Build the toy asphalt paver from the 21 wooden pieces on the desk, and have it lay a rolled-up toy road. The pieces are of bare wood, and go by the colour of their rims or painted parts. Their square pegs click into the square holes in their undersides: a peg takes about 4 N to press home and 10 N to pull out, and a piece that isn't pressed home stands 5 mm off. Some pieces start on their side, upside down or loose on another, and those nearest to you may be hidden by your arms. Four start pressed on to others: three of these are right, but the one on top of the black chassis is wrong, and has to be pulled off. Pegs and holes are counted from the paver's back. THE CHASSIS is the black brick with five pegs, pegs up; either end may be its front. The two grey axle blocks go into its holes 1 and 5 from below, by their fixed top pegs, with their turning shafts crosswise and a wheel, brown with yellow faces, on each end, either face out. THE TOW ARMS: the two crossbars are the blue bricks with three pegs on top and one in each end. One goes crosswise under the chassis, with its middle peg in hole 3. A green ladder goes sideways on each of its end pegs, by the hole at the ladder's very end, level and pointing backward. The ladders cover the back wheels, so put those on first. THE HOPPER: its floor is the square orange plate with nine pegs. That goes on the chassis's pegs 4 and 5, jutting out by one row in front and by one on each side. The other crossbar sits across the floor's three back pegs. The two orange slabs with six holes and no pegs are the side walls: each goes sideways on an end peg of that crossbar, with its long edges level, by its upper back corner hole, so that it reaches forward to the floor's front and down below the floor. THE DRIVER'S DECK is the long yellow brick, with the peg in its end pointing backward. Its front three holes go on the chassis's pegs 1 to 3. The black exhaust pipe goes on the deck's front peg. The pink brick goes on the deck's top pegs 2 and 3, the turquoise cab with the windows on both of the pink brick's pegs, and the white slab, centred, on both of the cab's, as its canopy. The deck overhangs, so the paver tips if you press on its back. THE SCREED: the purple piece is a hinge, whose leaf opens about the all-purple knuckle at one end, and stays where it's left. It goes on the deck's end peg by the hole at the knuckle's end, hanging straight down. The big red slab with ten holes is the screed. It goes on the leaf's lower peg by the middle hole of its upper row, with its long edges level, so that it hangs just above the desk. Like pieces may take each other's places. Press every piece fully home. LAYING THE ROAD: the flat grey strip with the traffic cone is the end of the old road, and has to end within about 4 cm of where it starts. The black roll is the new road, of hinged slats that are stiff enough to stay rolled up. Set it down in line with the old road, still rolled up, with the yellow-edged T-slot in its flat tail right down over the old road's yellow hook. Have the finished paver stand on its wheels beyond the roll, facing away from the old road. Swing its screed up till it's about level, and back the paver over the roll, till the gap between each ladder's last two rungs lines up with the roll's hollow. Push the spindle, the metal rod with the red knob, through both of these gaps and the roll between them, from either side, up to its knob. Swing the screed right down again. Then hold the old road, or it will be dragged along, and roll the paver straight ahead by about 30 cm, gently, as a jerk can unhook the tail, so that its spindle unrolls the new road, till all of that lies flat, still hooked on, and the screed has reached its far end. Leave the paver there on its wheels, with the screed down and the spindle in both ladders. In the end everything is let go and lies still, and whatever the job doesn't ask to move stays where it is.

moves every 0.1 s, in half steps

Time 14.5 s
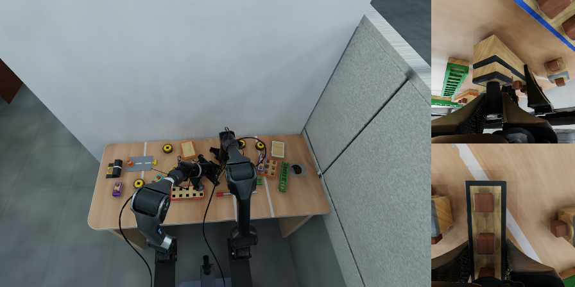C556 R512753393499600500588501452032 L504737375562568539449497586017

L491518496491494500490
L492512498493494499490
L493508499495494498490
R502496499 L494506501496494500490
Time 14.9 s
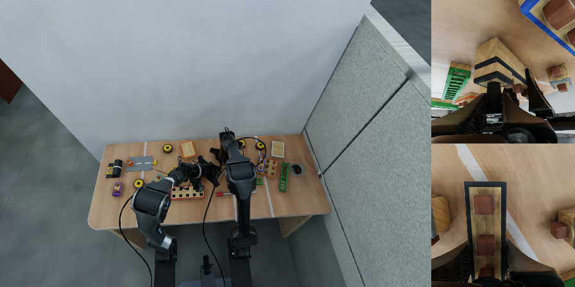C556 R512754392500600500588500452032 L503739375561569538449498586017

R500494500 L495502503
R500494500 L496500502
R500494500 L497500504
R500494500 L497498504
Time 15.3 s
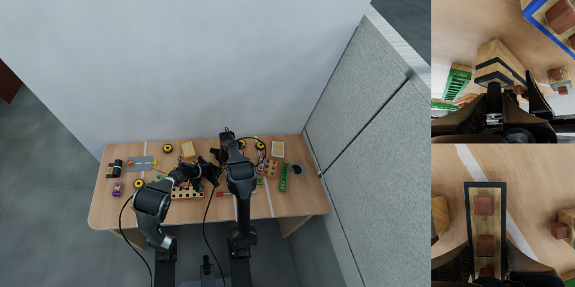C556 R512754392500600500588500453031 L503739374561570537448499586017

R500494500 L497498504
R500494500
R502520483493502499490
R505544468483500498490
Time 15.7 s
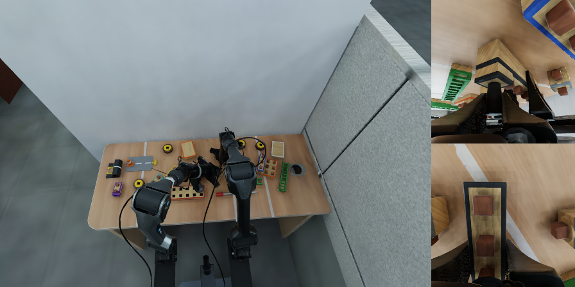C556 R512754392500600500588500452031 L503740374561570537448500585017

R507564451473500496490 L504484507503498494490
R509584433466500496490 L508470511507498492490
R511594424461500496490 L513452516509500488490
R512604414456500494490 L517436523512498484490
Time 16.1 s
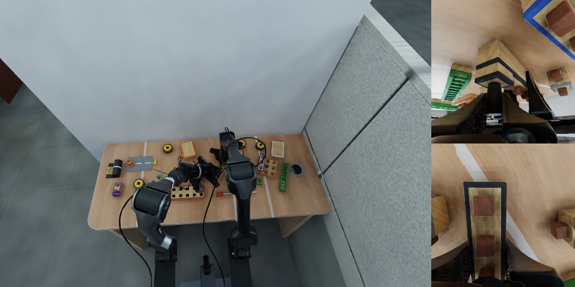C556 R512754392500600500588500452031 L503740374561570537448500585017

R513608406456500494490 L522422527515498481490
R515608401453500494490 L527408529518498479490
R515608401453500494490 L527408529518500479490
R513606402453502494490 L526410527518500479490
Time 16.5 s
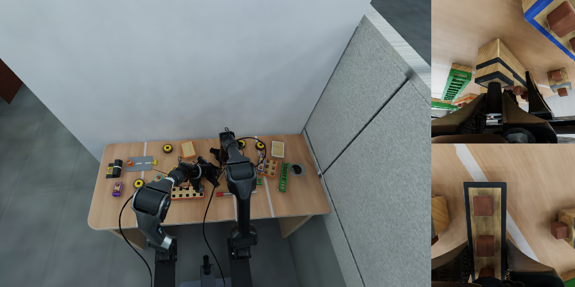C556 R512754392500600500588500452031 L503740374561570537447500585017

R513606402453502494490 L524412528518500479490
R514606404453500494490 L526412527519500481490
R513606402453500494490 L526410527519500481490
R513606402453500494490 L526412527519500481490
R513606402453502494490 L523416526517500482490
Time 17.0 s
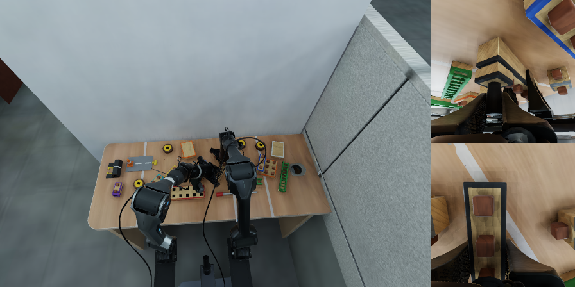C556 R512754392500600500588500452031 L505734376564566540447500585017

R513606402453502494490 L521420525518500483490
R513606402453502494490 L505486509
R513606402453502494490 L489552488490502510490
R513606402453502494490 L488560486489502513490
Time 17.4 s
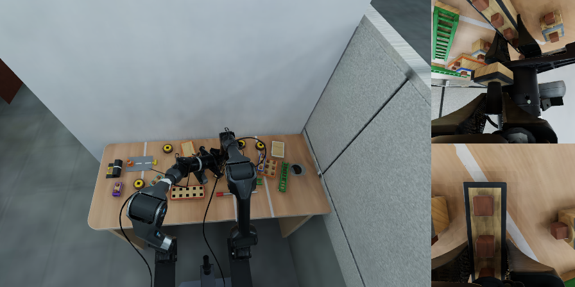C556 R512754392500600500588500452031 L508722380569555546446497584017

R513606402453502494490 L489550488491502512490
R513606402453502494490 L491532491496502509490
R500500500500500500490 L500500500500500500490
L500500500500500500490
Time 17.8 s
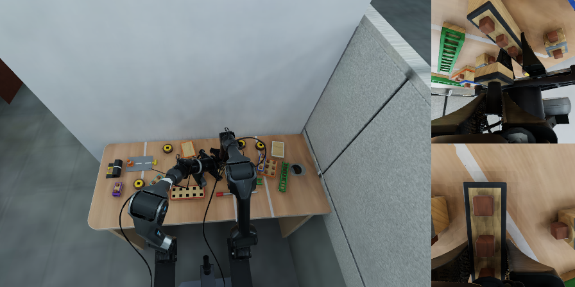C556 R512754392500600500588500452031 L507727378568560543447498585017

R501520490493500499490
R501522486490500499490
R501522486490500499490
R501522486490500499490
R501522486490500499490
R501522486490500499490
R501520486493500499490
R501520486493500499490
R501520486493500499490
R501520486493500499514 L478494510508504507490
R501520486493500499512 L453490519518508516490
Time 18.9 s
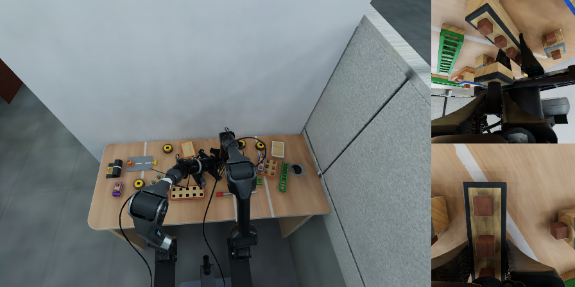C556 R513755392500600498588499452037 L505728379567561544447497585017

R501522486493500499510 L409484529533514532490
R497512495 L379474534546522543490
R497496495 L360470528549526553490
R497482495 L354474520545528558490
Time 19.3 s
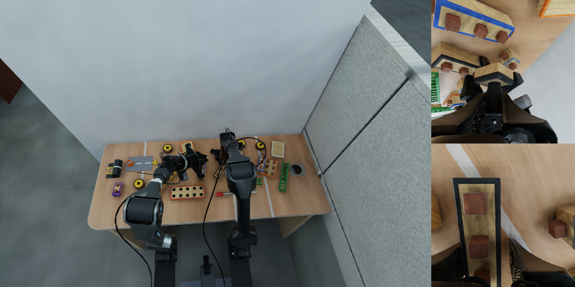C556 R513756391500600496587498452042 L485726384556565551459468586017

R497462495 L353478505538526561490
R493442499 L350482497533526562490
R477438503505488502500 L349484486527524563490
R462440502513480502500 L349486477521524564490
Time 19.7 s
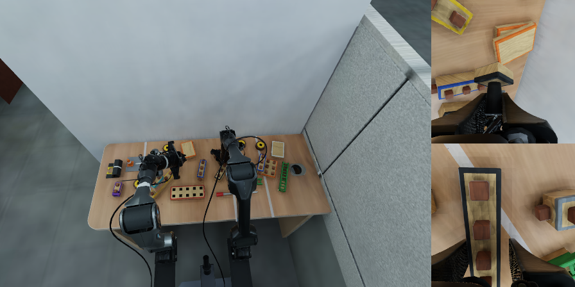C556 R513751387501600491588495452042 L460725383540573556484445582017

R447452499515472503500 L352486467515522565490
R438464495515466503500 L354486457510522565490
R426470486516458505500 L357488446503520564490
R416472480516452505500 L357488439498520563490
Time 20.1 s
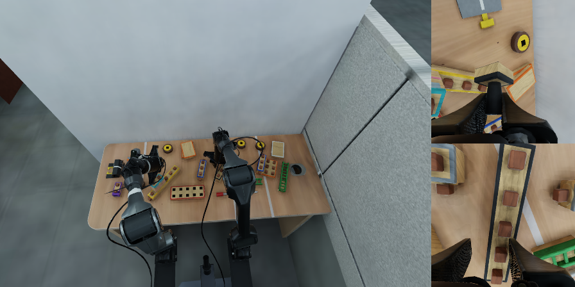C556 R506747384501600493593496463042 L439724377523580556509441581017

R391466471522440506500 L362486430492518561490
R369460464525430509500 L364484421490518560490
R354458458526422511500 L372482410483516557490
R351456456526420511500 L377480403479514554490
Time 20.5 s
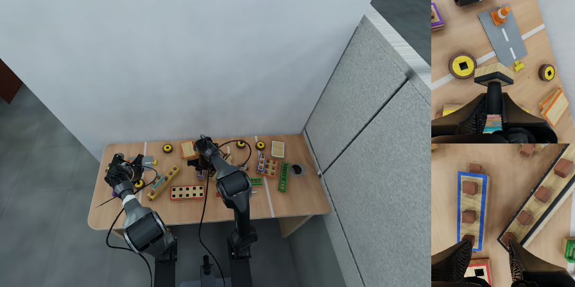C556 R486743376500600501600500501042 L414723363499588548535456583017

R352458453524420510500 L384478395476512552490
R352458450524420510500 L390476389472512549490
R353454452525420512500 L399472382466510546490
R348448455526420515500 L404470374464508542490
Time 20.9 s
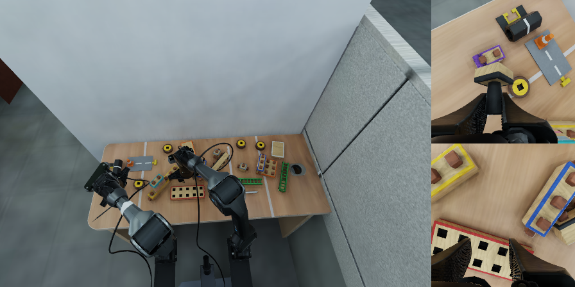C556 R465740365496600506591501542042 L397721344479592533547480586017

R344446455526418515500 L425470391467506536490
R343446453525418516500 L444472410474506528490
R364456460521430514500 L468478449484504518490
R389462467518444513500 L485482476492504511490
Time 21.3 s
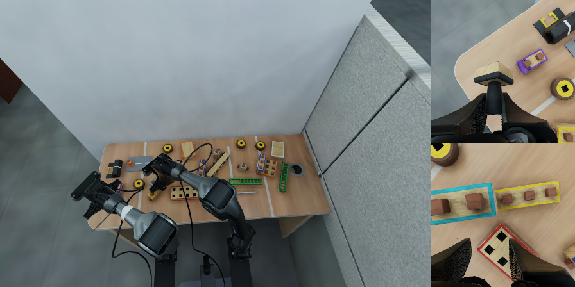C556 R444735357488599511567500574042 L389718331468592521551498586017

R428470480513464511500 L492486493499502507490
R456476494509480509500 L495486498
R471478502507490510500 L496486500
R475480504507492508500 L496488500
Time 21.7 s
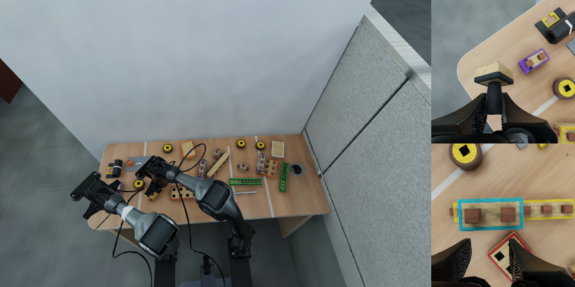C556 R440734355486598512560499580042 L389718331467592521551499586017

R477478503507492508500 L496490500
R477478503507492508500 L496492500
R482482501507494508500 L496494502
R487488500506496506500
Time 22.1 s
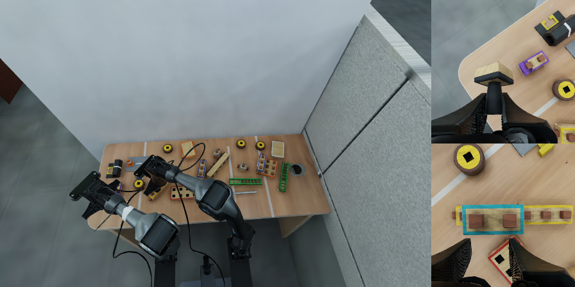C556 R439733355485598513559499581042 L389717331466592522551499586017

R489490501503498505500
R494492501
R496494502
R498494501
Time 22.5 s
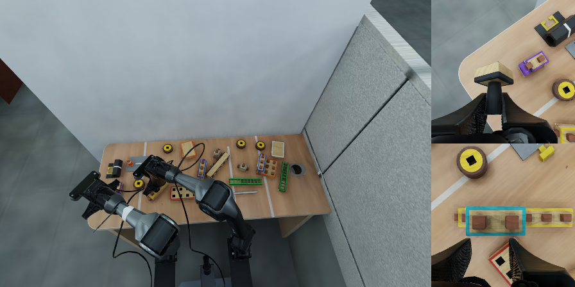C556 R438733355483598514558498582042 L388717331466591522551499586017

R498496501
hold
hold
hold
